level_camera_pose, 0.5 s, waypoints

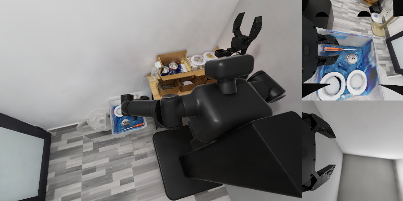R 473 277 657, -17 -95 25, 11 -27 -96, 108. L -172 1124 450, -24 91 -34, -28 26 92, 39. Camera 885, 0 86 51, 100 0 0
R618569414483405525511473404108 L457781362476591466472526592039

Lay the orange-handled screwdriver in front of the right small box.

R618569414483405525511473404107 L458787359477591465470527592038
